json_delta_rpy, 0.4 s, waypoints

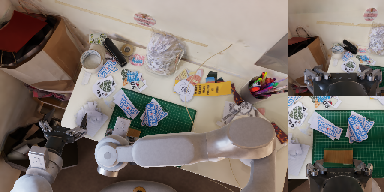R 369 44 20, 25 -8 -96, -28 -96 0, 85. L 428 217 177, 83 -12 -55, -14 -99 1, 102. Camera 267 -24 1103, 22 1 -97, 3 -100 0

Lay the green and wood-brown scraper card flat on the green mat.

{"right": {"position": {"x": -1.9, "y": -2.1, "z": -12.0}, "rotation": {"roll": -0.2, "pitch": 0.3, "yaw": 0.1}, "grip": 0.99}}
